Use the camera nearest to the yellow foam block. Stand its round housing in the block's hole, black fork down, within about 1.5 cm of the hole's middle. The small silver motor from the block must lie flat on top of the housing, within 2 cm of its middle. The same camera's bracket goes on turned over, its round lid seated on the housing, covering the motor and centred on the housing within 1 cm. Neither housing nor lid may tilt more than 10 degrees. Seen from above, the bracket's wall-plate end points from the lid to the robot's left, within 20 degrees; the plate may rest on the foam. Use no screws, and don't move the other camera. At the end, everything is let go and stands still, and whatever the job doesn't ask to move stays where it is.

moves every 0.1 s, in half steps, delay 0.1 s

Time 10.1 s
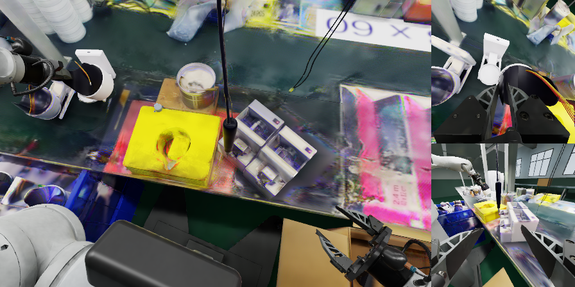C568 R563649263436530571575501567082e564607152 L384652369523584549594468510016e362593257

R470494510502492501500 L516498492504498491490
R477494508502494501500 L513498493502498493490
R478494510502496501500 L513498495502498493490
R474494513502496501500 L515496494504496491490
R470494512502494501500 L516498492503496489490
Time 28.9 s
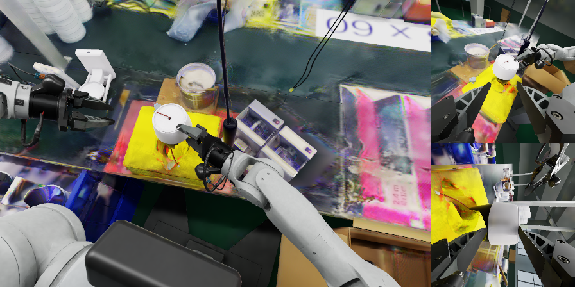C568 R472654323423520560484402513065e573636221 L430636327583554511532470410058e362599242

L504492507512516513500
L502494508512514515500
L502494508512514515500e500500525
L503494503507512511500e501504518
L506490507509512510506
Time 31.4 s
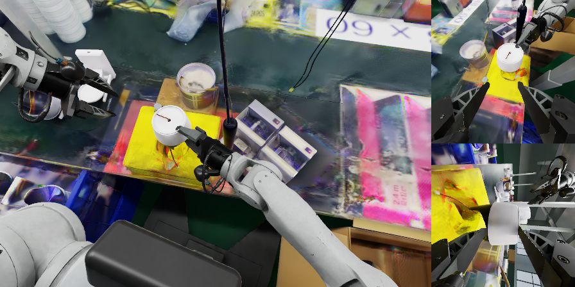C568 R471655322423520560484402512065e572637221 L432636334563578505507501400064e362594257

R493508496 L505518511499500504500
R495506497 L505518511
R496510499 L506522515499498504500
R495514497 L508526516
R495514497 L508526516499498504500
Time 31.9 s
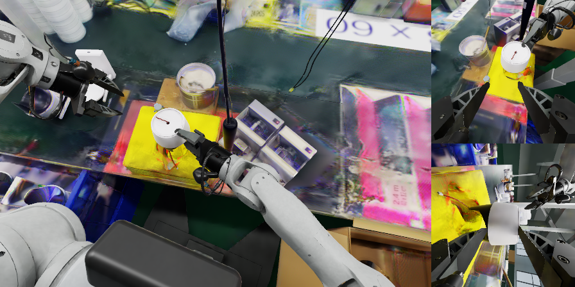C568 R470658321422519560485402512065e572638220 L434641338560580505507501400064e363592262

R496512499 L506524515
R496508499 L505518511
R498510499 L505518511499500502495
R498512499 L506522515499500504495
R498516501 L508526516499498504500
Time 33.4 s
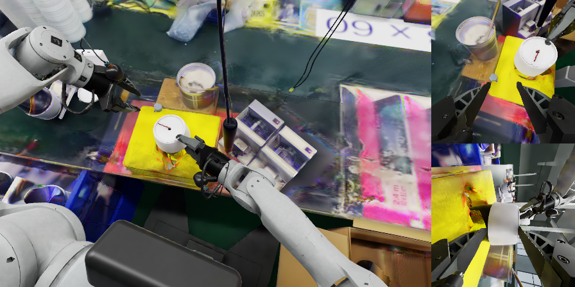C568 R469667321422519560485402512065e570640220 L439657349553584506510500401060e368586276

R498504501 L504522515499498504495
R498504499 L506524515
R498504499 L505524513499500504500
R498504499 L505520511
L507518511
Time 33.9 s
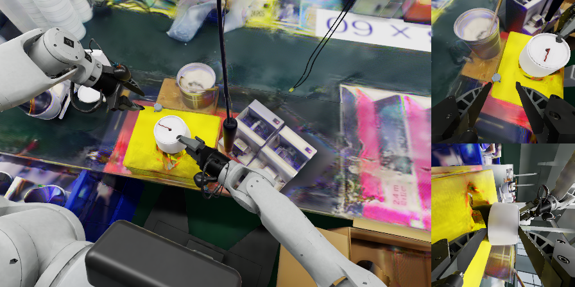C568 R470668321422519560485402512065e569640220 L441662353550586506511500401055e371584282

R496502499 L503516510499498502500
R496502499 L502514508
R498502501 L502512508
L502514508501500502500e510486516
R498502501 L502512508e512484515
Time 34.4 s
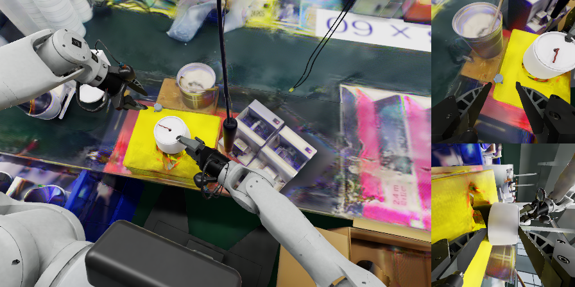C568 R469669321422519560485402512065e569640220 L442666354550587506512500401055e373583285

L503502512501500504500
L503502512
R498500499 L502506508
L502510506
R498502499 L502510506
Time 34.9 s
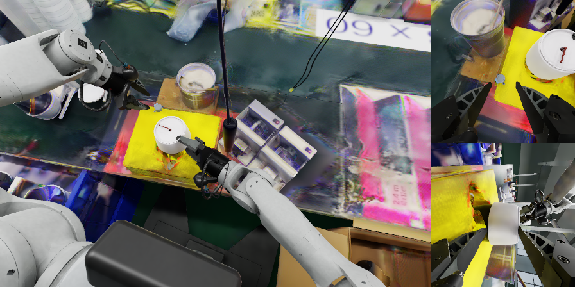C568 R469669321422519560485402512065e569640220 L443667356548587506512500401055e375581288

L502510506
R500502500 L502510506501500502500
R500502500 L502510506
R500504500 L502508506499500502500
L500510506
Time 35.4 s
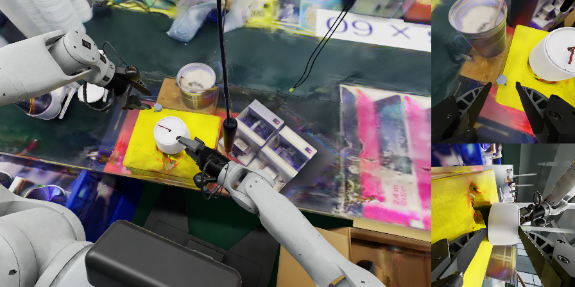C568 R469669321422519560485402512065e569640220 L444669357548588506512500401055e376580290

L500508506
L499506502
hold
hold
hold
R500502500500500500518 L504512501
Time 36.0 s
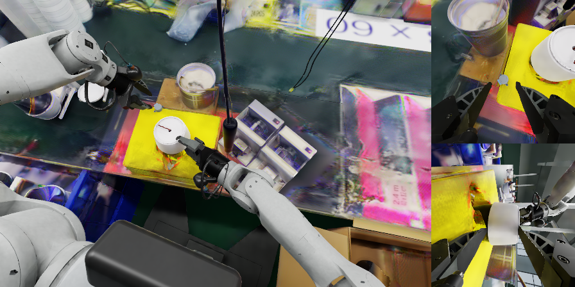C568 R469669321422519560485402512065e569640220 L444670358547588506512500401055e378580291

R500502500500500500518 L511522501
R500502500500500500515 L512528499
L510526499
L510526499
L511526501e520488520
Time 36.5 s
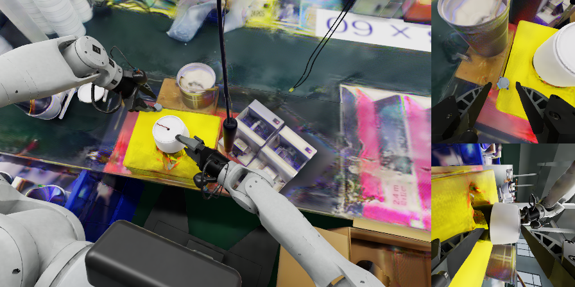C568 R469669321422519560485402511080e569640220 L447676359547588506513500401055e380580294

L508522500e520484520
L507514502
L509512504
R511500493 L505510503501500502460
R519498485 L500506500501500502460
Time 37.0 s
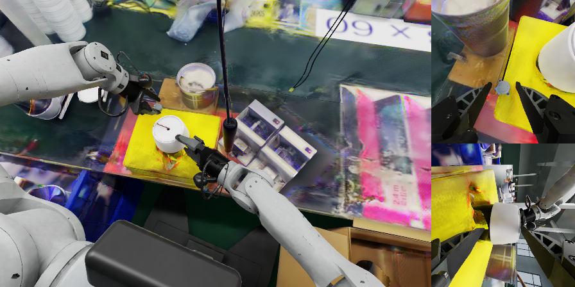C568 R469669321422519560485402511080e569640220 L449680359547588506512500401049e384579298

R519498487 L501500502500498500460
R519494487 L500500500500498500476e508486506
R521488484 L498500501500500500476e510484506
R519490487 L498498501501502502476
R515486488
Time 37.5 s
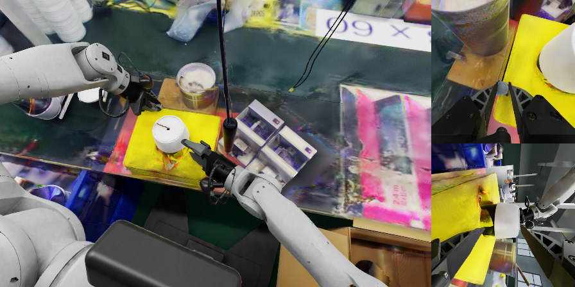C568 R474669317422520560484402512080e572638216 L449681359547588506513500401026e385577299

R517482487
R521480486
R516484490
R514482490
R513480488 Le507488504
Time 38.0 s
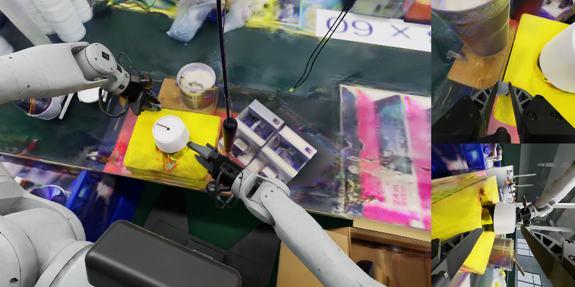C568 R478667314422520560485402512080e576635212 L448681359546588506513500401026e385577299

R516480490 Le508488506
R514482490
R512484491
R510484491
R507486494
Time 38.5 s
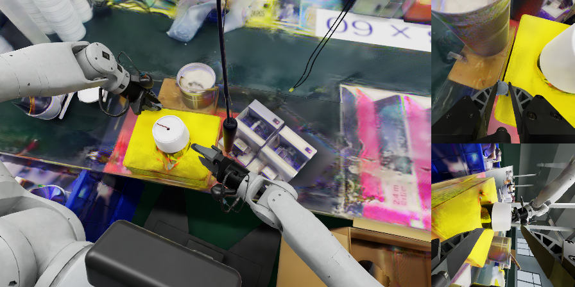C568 R482664311422520560485402512080e579632209 L449680359546588506513500401026e386576299

R507488496
R507488494
R507488494
R507486494
R507488496
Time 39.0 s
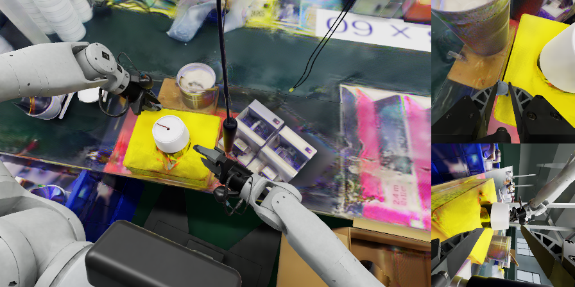C568 R484662310422520560485402512080e580630207 L449681359546588506513500401026e386575299

R507488496
R505488497
R505488497
R507488494
R507488494 Le507492504
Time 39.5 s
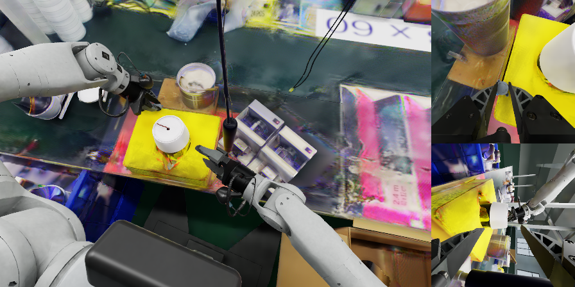C568 R485660309422519560485402512080e581628206 L449681359546588506513500401026e386575299

R505488495e499500490 Le507490504
R505488497e499500490
R507490496
R504492499
R500494500
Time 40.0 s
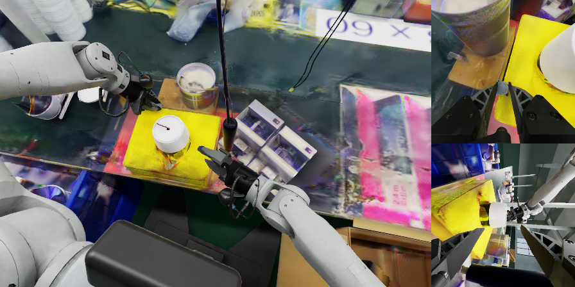C568 R487659307422519560485402512080e582628204 L449680359546588506513500401026e387574300

R500494500
R500496500
R500494500
hold
hold
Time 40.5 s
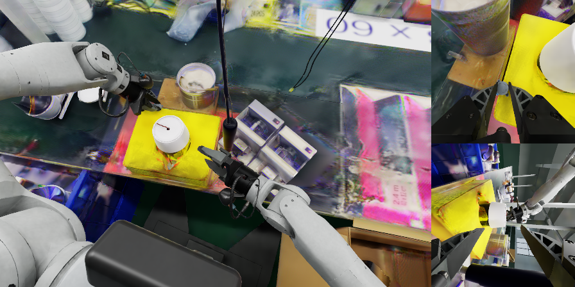C568 R487658307422519560485402512080e582627204 L449681359546588506513500401026e387574299

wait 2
L500458500
L500418500
L503394505
L503394505
L508408490
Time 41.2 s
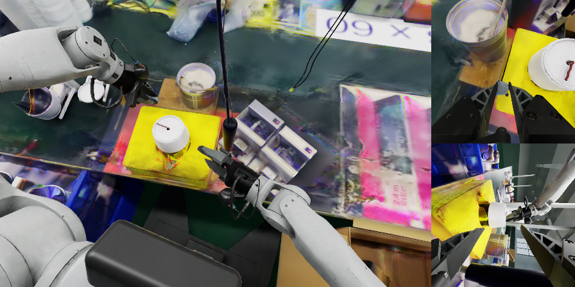C568 R487658307422519560485402512080e582627204 L449666358546589505513499401026e382571294

L510424477
L517450454
L520468441
L516482457
L517490456
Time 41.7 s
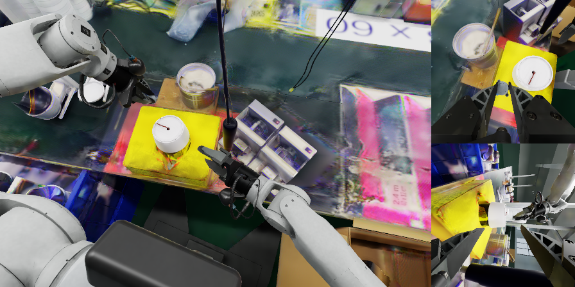C568 R487658307422519560485402512080e582627204 L451653348546589506513500401026e374573285

L516500444
L521502439
L516496465
L513498472
L509500471
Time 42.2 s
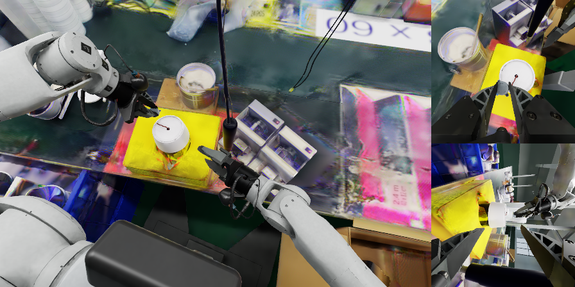C568 R487658307422519560485402512080e582627204 L454653337546589506513500401026e368584278

L512500468
L510498475
L507500480
L506502484e497508490
L505502486e498502492
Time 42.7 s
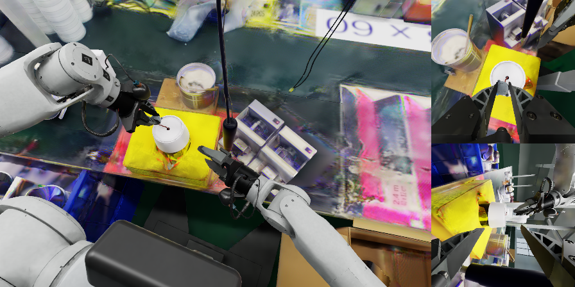C568 R487658307422519560485402512080e582627204 L456653331546588506513501401026e367592274

L502504485
L500504485
L503502487
L503502489
L501500496
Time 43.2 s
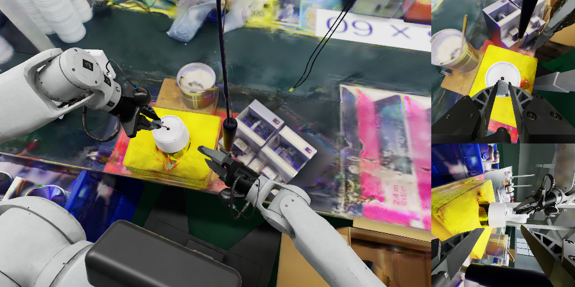C568 R487658307422519560485402512080e582627204 L457653328546588506513500401026e366593273

hold
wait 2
L513510503
L524518506
L520516507
L512514507
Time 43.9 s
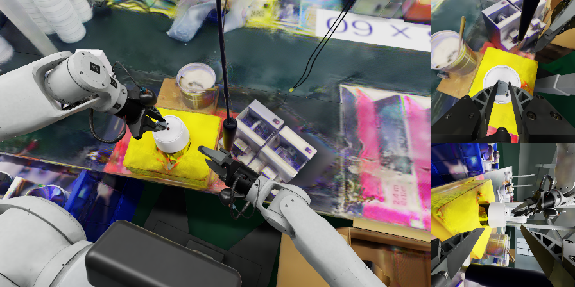C568 R487658307422519560485402512080e582627204 L461655328547588506513500401026e367589275

L510514506
L507516504
L504512501
L500512500
L500512500
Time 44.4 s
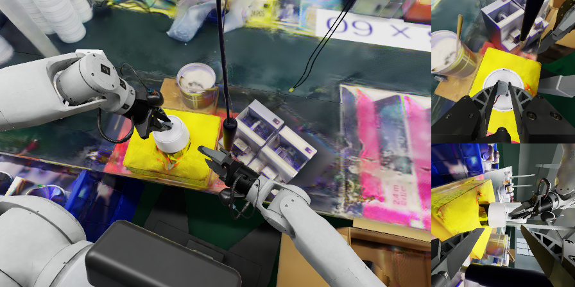C568 R487658307422519560485402512080e582627204 L464658329547588506513500401026e370579281

L498510501
L498510501
L499512502
L498510501
L498506499500500500522
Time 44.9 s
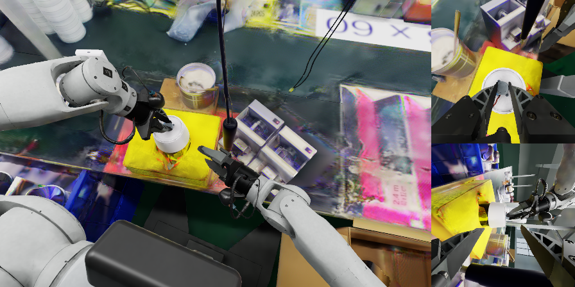C568 R487658307422519560485402512080e582627204 L464660329547588506513500401026e371578281

L498502501500500500522
L500500500500500500518e502494501
hold
hold
hold
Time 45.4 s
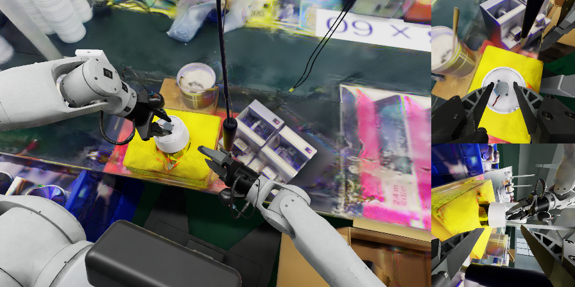C568 R487658307422519560485402512080e582627204 L463660329547588506513500401046e371578281

hold
hold
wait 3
L497480503
L493458506500496500500
L481452522501488498500
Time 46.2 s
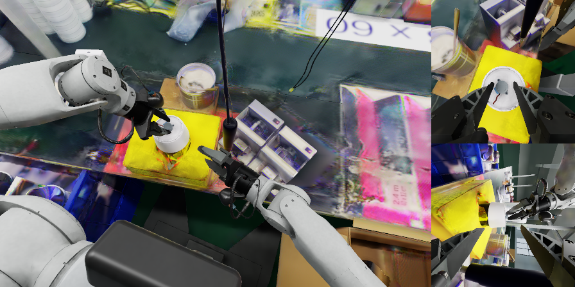C568 R487658307422519560485402512080e582627204 L462658329545589506513500401046e370580280

L469458531503484497500
L459470542503476495500
L452478548502474493500
L456488538500478494500
L451496535499476496500
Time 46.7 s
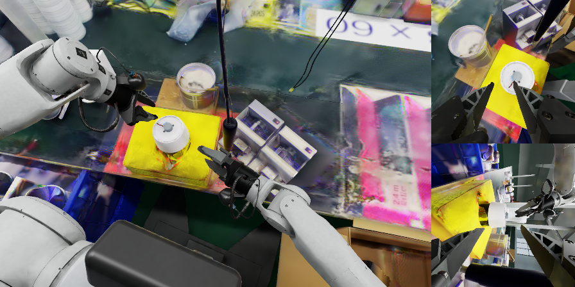C568 R487658307422519560485402512080e582627204 L453650338545588515529502404046e367595272

L446498539499474498500e494516479
L445498541499474498500e495508481
L440500538500474500500
L438498541500472500500
L440498540499474498500
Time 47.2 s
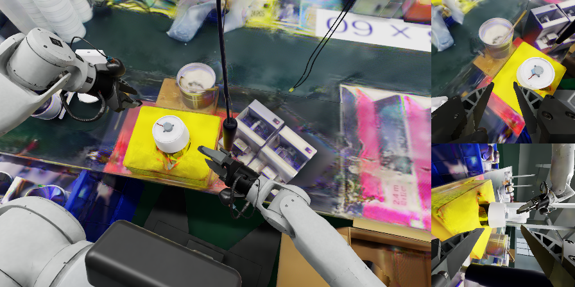C568 R487658307422519560485402512080e582627204 L439649348542587526549502413046e366599268

L440508538498474501500
L438508541500472500500
L443510534498476501500
L443516536498476501500
L442520540500472500500
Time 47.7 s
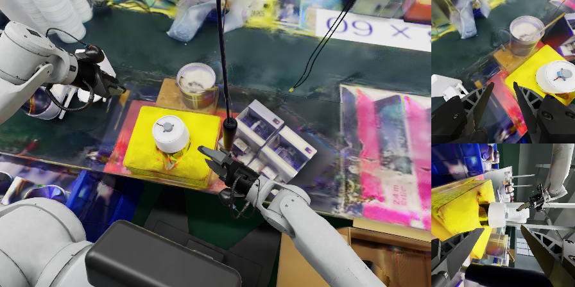C568 R487658307422519560485402512080e582627204 L425649359536587535568502426046e365597266

L449520534500476500500
L450524532499476498500
L448532536499472498500
L452532531499474498500e500486506
L454532531502476499507e500478508
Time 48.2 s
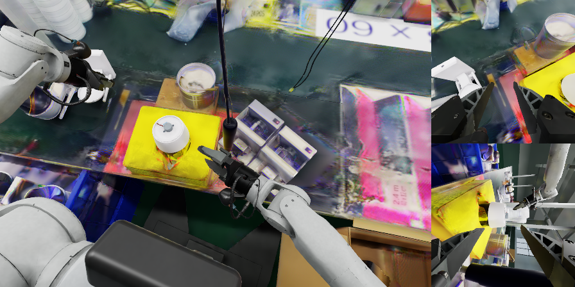C568 R487658307422519560485402512080e582627204 L412655369528586543583501444046e365597266

L446540531499476502507
L449540528498476501500
L450536532500476500500
L451536534500474500500
L452534531498476501500
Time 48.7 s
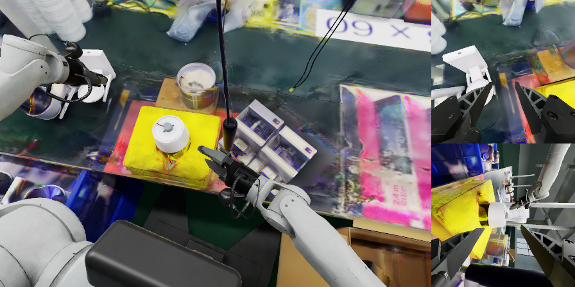C568 R487658307422519560485402512080e582627204 L400664377518585549593500464052e366592270

L452534531498478501500
L448534532501476502500
L451534527499478502500
L471524514499488502500
L474520511499490502506
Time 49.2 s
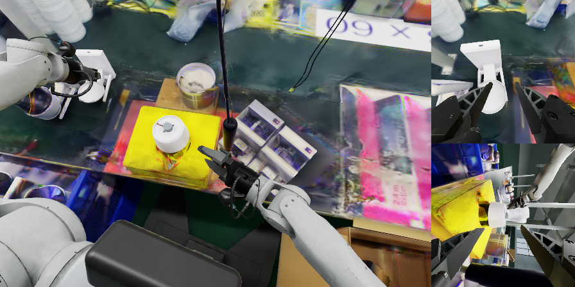C568 R487658307422519560485402512080e582627204 L389671386509585552599500484052e369585279

L476520512498488501506
L474520511499488502500
L480516509499492502500
L481516505499494502500
L485512506501494502500
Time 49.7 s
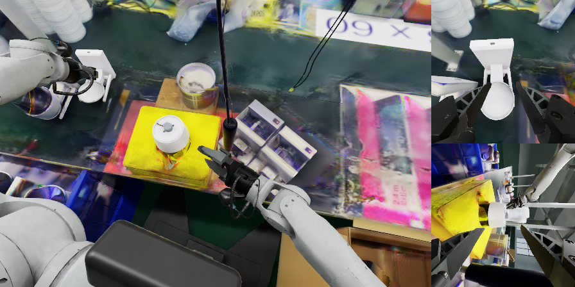C568 R487658307422519560485402512080e582627204 L384674389504585553600500493057e372581284

L488512503
L488510503498496501500
L488508503498494501500
L491508504
L493506504500498500500
